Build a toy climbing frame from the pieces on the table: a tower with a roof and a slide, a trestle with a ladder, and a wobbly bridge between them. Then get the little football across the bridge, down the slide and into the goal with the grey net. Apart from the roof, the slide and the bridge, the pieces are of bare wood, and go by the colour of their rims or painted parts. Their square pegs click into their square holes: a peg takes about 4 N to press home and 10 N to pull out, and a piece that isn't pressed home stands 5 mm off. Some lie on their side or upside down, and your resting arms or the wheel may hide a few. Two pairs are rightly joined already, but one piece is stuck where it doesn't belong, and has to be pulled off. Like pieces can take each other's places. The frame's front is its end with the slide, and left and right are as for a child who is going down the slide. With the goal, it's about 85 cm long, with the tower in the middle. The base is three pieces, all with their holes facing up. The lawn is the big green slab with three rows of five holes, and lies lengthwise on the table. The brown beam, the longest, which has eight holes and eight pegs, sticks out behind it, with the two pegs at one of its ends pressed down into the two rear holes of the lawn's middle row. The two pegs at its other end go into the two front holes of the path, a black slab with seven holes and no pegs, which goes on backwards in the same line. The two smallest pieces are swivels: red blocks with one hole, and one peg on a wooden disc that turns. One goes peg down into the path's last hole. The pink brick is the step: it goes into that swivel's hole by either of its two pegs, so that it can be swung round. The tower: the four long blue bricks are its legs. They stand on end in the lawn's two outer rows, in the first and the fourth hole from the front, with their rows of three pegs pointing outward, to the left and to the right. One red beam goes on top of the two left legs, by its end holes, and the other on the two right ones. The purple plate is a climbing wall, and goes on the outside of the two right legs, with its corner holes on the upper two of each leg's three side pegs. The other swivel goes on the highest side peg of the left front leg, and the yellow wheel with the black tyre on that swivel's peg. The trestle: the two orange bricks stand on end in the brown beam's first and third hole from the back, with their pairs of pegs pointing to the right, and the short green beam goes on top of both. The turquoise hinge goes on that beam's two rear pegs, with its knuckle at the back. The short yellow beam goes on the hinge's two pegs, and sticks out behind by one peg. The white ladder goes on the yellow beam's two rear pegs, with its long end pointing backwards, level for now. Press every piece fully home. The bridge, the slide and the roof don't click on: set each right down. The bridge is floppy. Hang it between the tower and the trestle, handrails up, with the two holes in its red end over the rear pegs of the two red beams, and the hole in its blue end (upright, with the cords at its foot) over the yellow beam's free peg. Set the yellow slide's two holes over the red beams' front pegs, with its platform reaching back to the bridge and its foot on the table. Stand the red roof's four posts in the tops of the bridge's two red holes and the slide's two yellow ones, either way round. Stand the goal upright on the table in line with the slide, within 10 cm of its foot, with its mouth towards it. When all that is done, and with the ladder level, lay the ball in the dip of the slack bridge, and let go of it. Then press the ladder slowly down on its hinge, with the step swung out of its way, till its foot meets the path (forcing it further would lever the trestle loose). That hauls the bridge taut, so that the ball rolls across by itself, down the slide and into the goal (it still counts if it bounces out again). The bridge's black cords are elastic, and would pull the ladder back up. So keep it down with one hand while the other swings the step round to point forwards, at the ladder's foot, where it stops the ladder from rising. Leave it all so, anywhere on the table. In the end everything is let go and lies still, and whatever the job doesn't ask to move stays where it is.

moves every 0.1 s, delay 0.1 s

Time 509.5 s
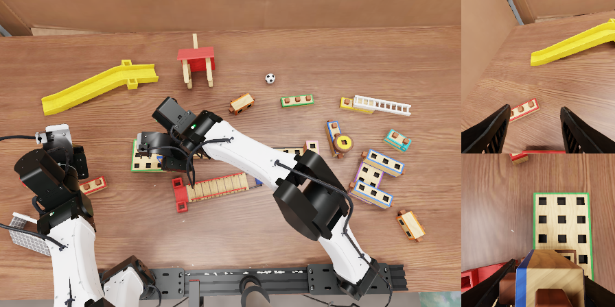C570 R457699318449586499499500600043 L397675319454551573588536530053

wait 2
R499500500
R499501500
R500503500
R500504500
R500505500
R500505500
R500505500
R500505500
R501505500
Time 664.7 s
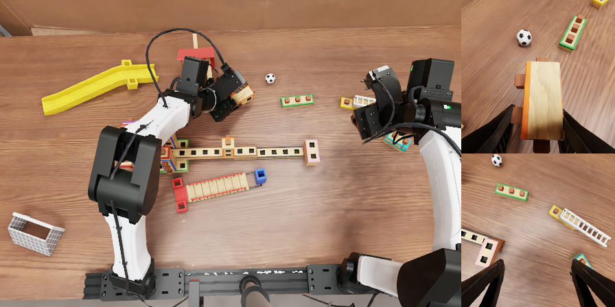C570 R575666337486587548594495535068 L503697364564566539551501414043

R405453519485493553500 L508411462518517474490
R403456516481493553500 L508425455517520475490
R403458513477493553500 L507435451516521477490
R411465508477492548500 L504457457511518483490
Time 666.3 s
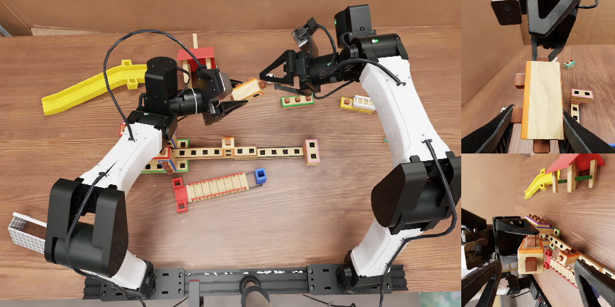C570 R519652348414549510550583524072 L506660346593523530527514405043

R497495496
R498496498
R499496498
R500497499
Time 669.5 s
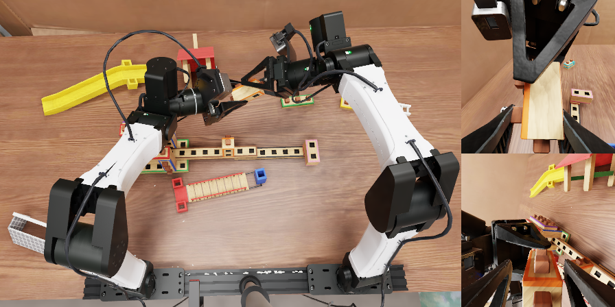C570 R508655348412547508547584526042 L506660346593523530527514405043

R499504501499500500466
R499503500499500500469
R499503500499500500470
R499503500499500500470
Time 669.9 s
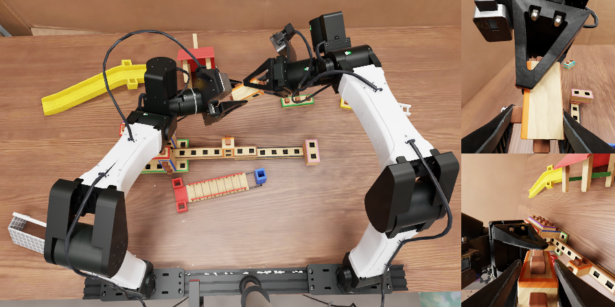C570 R508656348412547509548584526031 L506660346593523530527514405043

R499503500
R500503500
R500502500
R500502500
R500502501
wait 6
L501499500500501500524
L501499500500501500524
L501499500501501499520
R501495499
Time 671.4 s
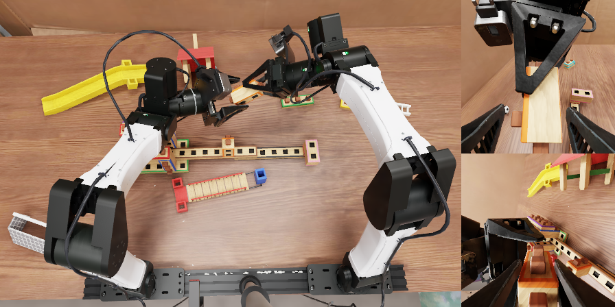C570 R508658349412547508548584524031 L506660346592523530527514405065

R501492498
R501493498
R501493499 L498501498
R501493499 L495500498499500500500
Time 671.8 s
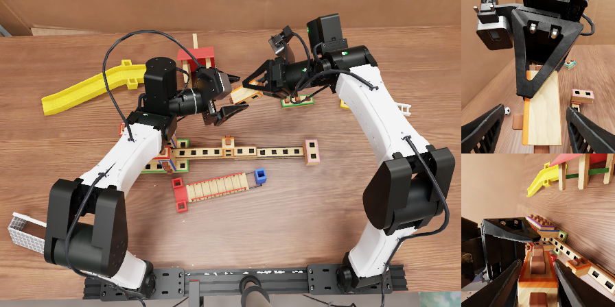C570 R508658349412548508548584524031 L506660346593523530527515405065

R501493499 L485498495
R501493499 L474496492
R501493499 L455490490498492503500
R501493499 L442489488497485505500
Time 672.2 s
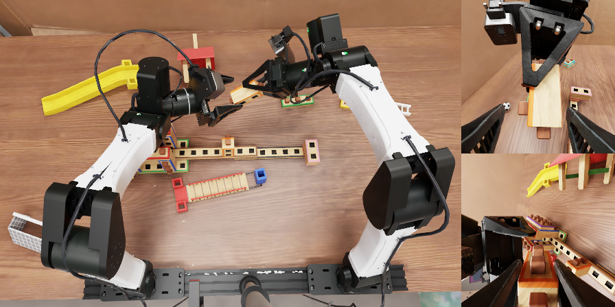C570 R508658349412548508548584524031 L500659346592524531529511405065

R500498496501501495490 L428492490493474509500
R500504493500503489490 L418499494490465512500
R498516489499508476490 L412509495487459514500
R498525486499512465490 L408516495485455515500
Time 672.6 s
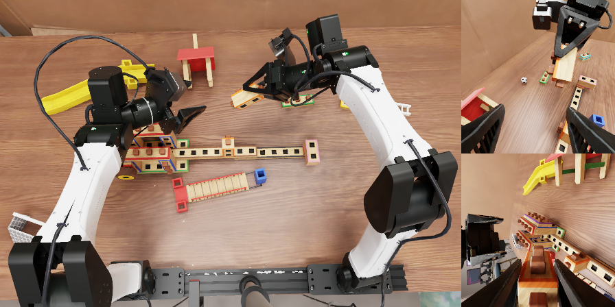C570 R508659345418556508557580521031 L473655341575537555558505419065

R503534484502516457490 L406522491482454515500
R511540488505519453490 L404525488481453515500
R519547490510522452490 L404527482481454514500
R525554492512523453490 L404527478481454514500
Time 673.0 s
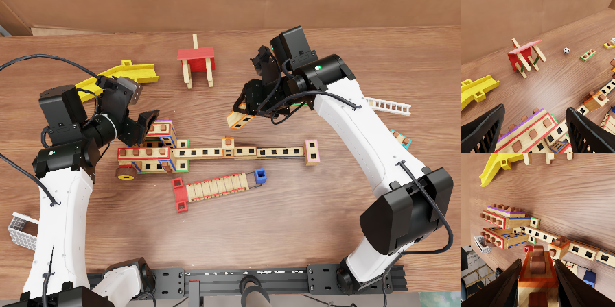C570 R505668335450585516586548516031 L444660336537558572588502453065

R527554497513520459490 L405528473480455514500
R527549502513517465490 L406529469480456514500
R524539506509513474490 L410528466481458515500
R519533508505509481490 L415529464481460515500
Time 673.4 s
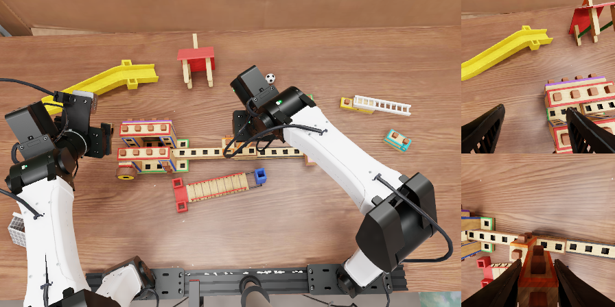C570 R509683331484594529599514509031 L417668327497575567600508495065

R513528509502507488490 L433528469483468512500
R509530506499505490490 L449525474486475509500
R507528502498503492490 L469518482490485506500
R505523502498502493490 L482513487493491503500
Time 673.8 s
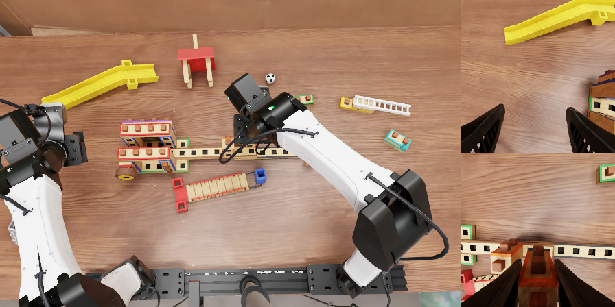C570 R511685332491594532600507505031 L401673321475580554597518518065

R504520502498502494490 L490510492495495502500
R503519502498502495490 L493509493496496501500
R503519502498502495490 L494509494497496501500
R503518502499502495490 L495509494497497500500
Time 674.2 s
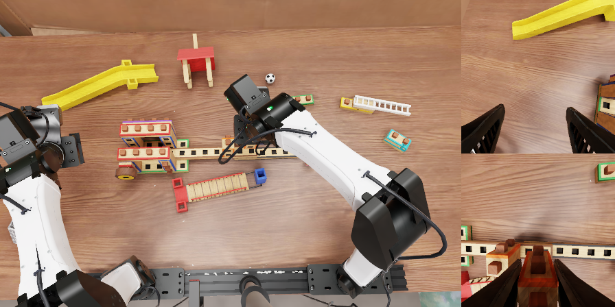C570 R511687332493595532600505505031 L399674320471581551596520521065

R503515501499502496490 L496508495497497500500
R502509500 L498506496
R502504500 L499505497
R501502500 L500503499
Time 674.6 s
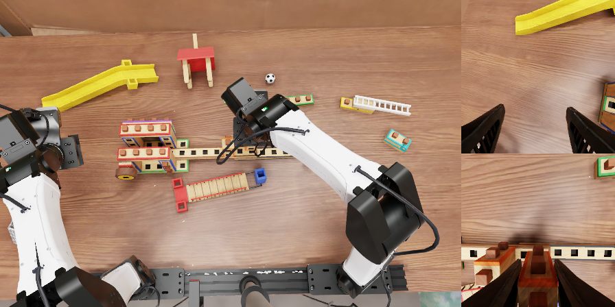C570 R512690333497595531600502503031 L398676318470582549595521523065

hold
hold
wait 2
R500502500
R500503500
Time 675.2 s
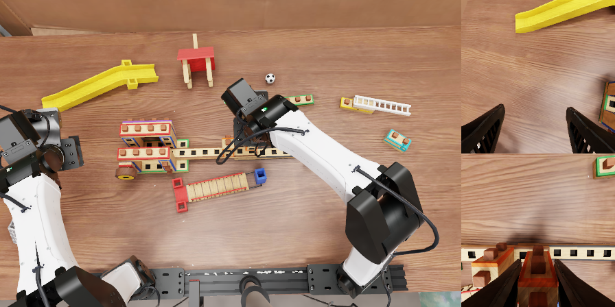C570 R512691333497595531600502503031 L398676318470582548595521523065

R501506499499499499490
R501509498498499498490
R501511498498499498490
R502511498498499498490
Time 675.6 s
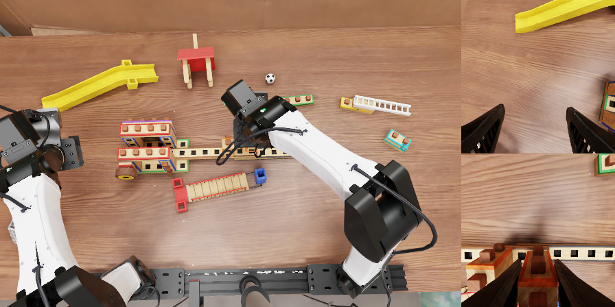C570 R512693332498595530600501503031 L398676318470582548595521523065

R502508498
R501505499
R500502500
hold
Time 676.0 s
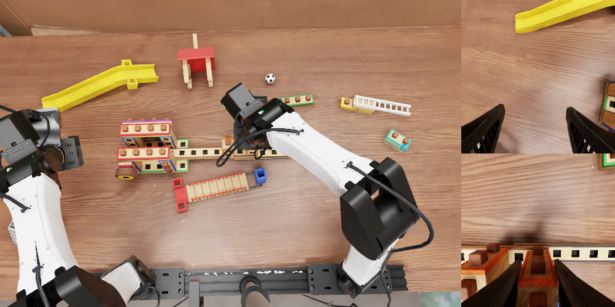C570 R513696332499596529600500503031 L398676318470582548595521523065

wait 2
R500501500
R500502500
R501504500499499499490
R501505499
R501506499498499499490
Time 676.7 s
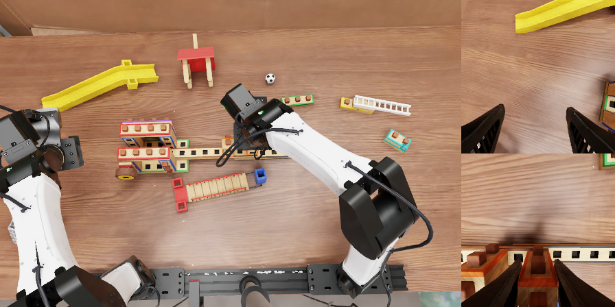C570 R513696332500596529600500503031 L398676318470582548595521523065

R501507499
R501508499497499498490
R501509499497499498490
R500508499
R500502499
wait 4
R500505499
R500507499
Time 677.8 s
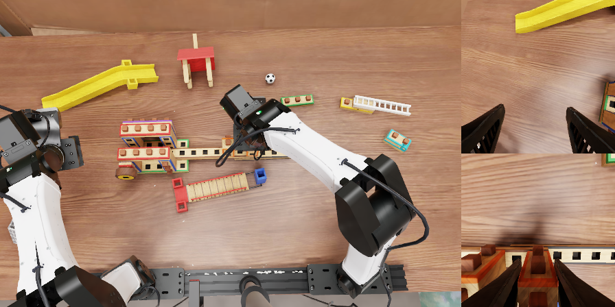C570 R513698332501596527600498503031 L398676318470582548595521523065

R503513494497500499490
R506518489494500498490
R508524485492500497490
R511529481490499496490
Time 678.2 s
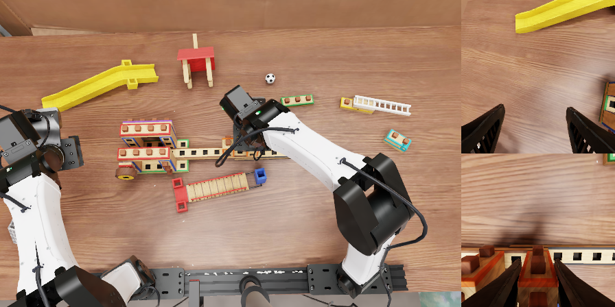C570 R513699332501596527600498503031 L398676318470582548595521523065

R514535476487499494490
R517541472485499493490
R518544470484500493490
R519547468483500492490
R519546469483500493490
R519546469483500493490
R519546469483500493490
R519546469483500493490
R513532479488500495490
R507520490494500498490
R504510497497500499490
R503503501500500500490
R503500500
R502498500
R502499501
R502499501
R501498502
R502498501
R501498502
R501498502
R501498502
hold
hold
R499498500
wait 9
R500502500
R500506498498499500490
R503514492495499498490
R506521487493499497490
R509528483490499496490
R512535477488499494490
R514542471485499492490
R517548465483499489490
R521552462480500489490
R526556459477500489490
R525556460477500490490
R522554461479499492490
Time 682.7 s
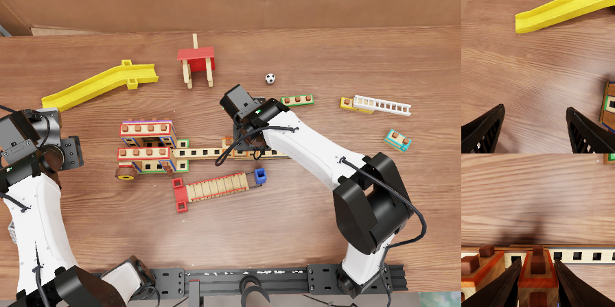C570 R513699332501597526600498503031 L398676318470582548595521523065

R520554461480499493490
R520554461481499493490
R520555460482499492490
R519555460482499491490
R520555460482499490490
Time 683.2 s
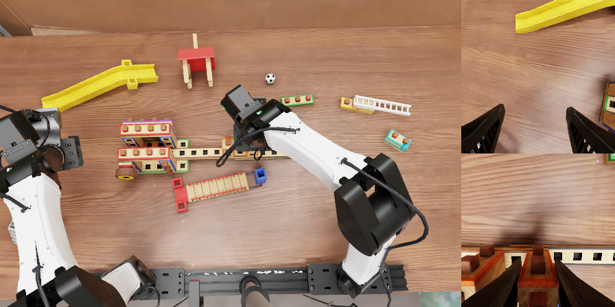C570 R513699332500596527600499503031 L398676318470582548595521523065

R522555460481500488490
R517540473486500492490
R510526487492500496490
R506514495496500498490
R502504500500500499490
R501501500
R501499500
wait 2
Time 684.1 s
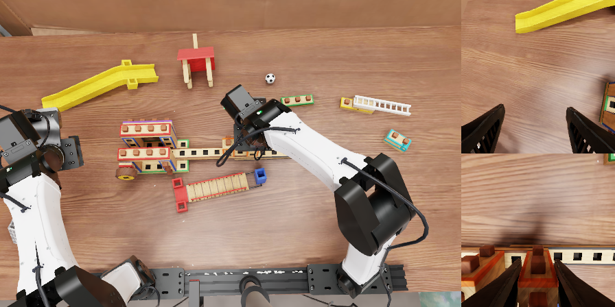C570 R513699332500596527600499504031 L398676318470582548595521523065

hold
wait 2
R500499501501501501523
R500499501501501501523
R500499500501501500519
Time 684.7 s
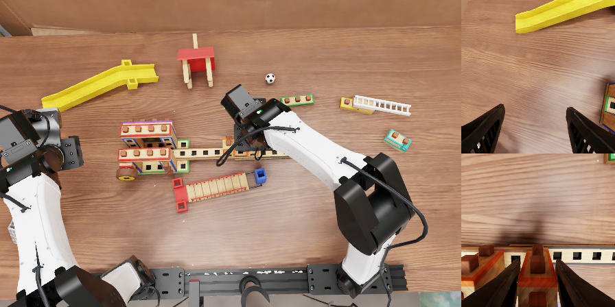C570 R513699332501597526600498505043 L398676318470582548595521523065

hold
R500499501501503501500
R501499502501503501500
R501498501
R500497501500501501500
R498491499501500501500
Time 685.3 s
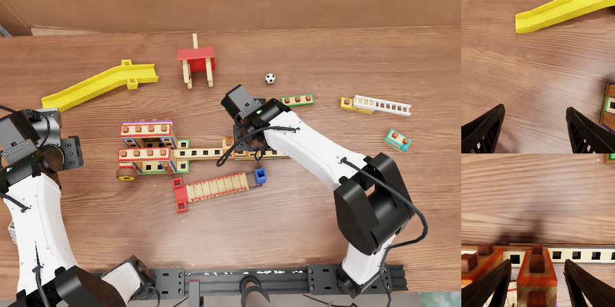C570 R513699331501597526600498505053 L398676318470582548595521523065

R497484498
R497475497
R496466498
R496466498503499502500
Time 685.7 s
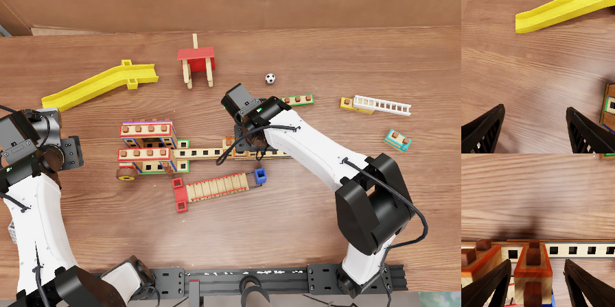C570 R515696330503597523600496504053 L398676318470582548595521523065

R495469498503499502500
R494479499502499502500
R494486499
R495489499
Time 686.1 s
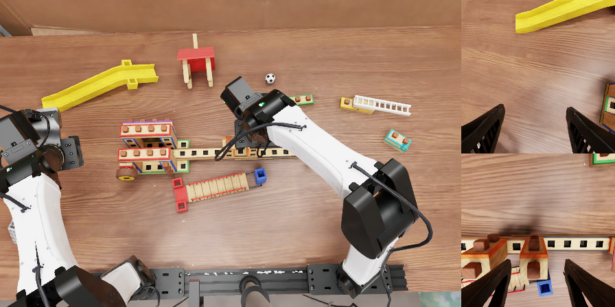C570 R514690330502597524600497504053 L398676318470582548595521523065

R496491499
R496490499
R496490499
R496491499
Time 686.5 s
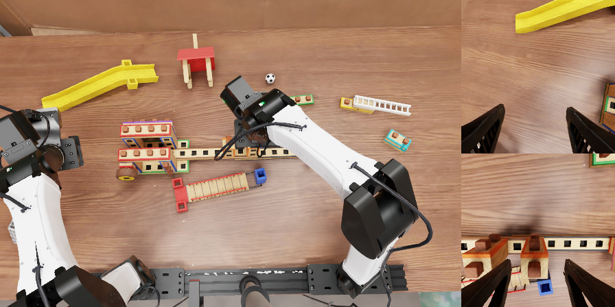C570 R514690330502597524600497504053 L398676318470582548595521523065

R497493499
R498496499
hold
hold
